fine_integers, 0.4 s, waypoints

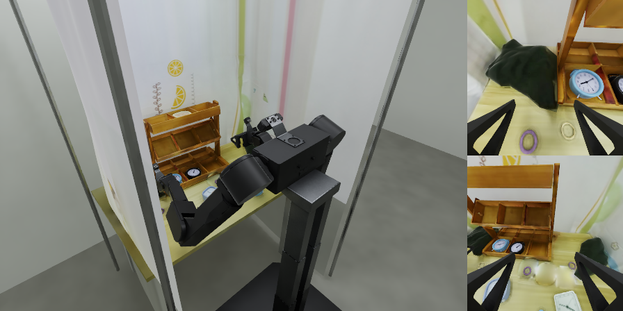R 588 -204 297, 94 1 -33, 0 -100 -1, 99. L 732 224 110, 79 -2 -61, -3 -100 0, 97. Base. Camera -351 650 1045, 62 -54 -56, -65 -76 0
58849,-20430,29728,-25574,59,-18069,9882,73231,22367,11031,28093,-439,13815,9702,0,0,0

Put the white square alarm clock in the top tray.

53840,-25121,16141,-26893,-1525,-14553,10000,73228,22366,11019,28105,-439,13793,9764,0,0,0
